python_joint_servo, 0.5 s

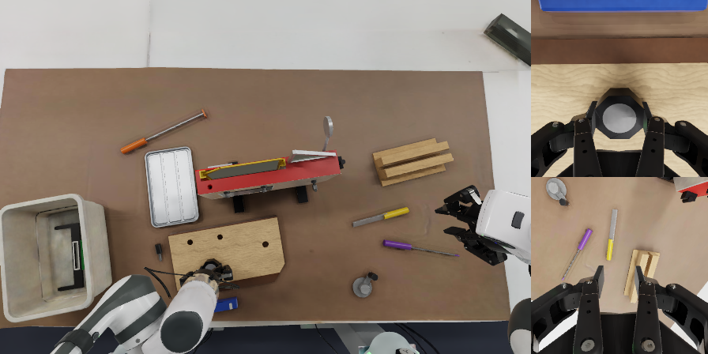R joints 15 -27 -9 -125 -2 105 -104, 438 -357 334, 8 3 -100, 91 39 9, 39. L joints -54 -14 9 -161 18 152 114, 295 155 27, 13 2 -99, -15 99 0, 51. Camera 451 16 885, 13 -3 -99, -1 -100 3
right.servo_j([0.264, -0.472, -0.154, -2.187, -0.040, 1.828, -1.813])
right.gripper.move(0.039)
left.servo_j([-0.936, -0.242, 0.155, -2.813, 0.316, 2.659, 1.996])
left.gripper.move(0.051)

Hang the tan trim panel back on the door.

right.gripper.move(0.040)
left.servo_j([-0.950, -0.329, 0.158, -2.797, 0.294, 2.557, 2.018])
left.gripper.move(0.012)
